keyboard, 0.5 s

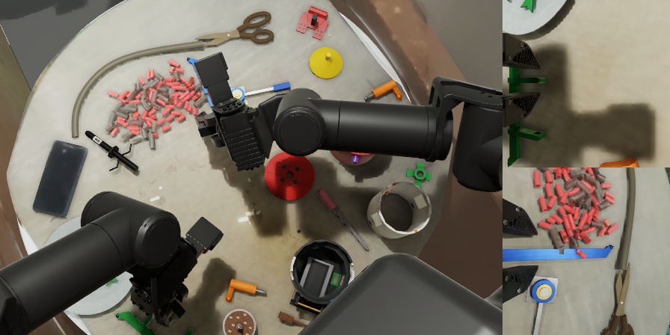R -63 981 327, -24 87 43, 91 5 40, 40. L -173 984 -46, -21 94 -27, 79 0 -61, 31. Camera 1005, 0 98 22, 100 0 0

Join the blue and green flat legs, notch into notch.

R> a2 f4 w2 x40 L> x31
